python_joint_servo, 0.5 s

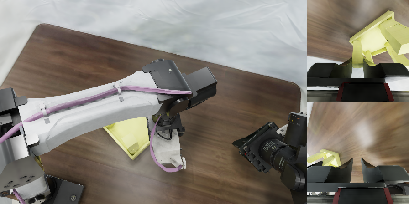R joints 4 67 41 -35 -8 39, 251 -213 88, 47 18 -86, -44 -80 -41, 28. L joints -49 112 95 -74 0 108, 276 20 108, 0 1 -100, -41 91 1, 30. Camera 83 -15 683, 36 10 -93, 27 -96 0
right.servo_j([0.076, 1.166, 0.715, -0.610, -0.143, 0.689])
right.gripper.move(0.028)
left.servo_j([-0.848, 1.946, 1.654, -1.286, -0.004, 1.879])
left.gripper.move(0.030)

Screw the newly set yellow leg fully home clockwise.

left.servo_j([-0.844, 1.935, 1.642, -1.279, -0.005, 2.006])
left.gripper.move(0.062)
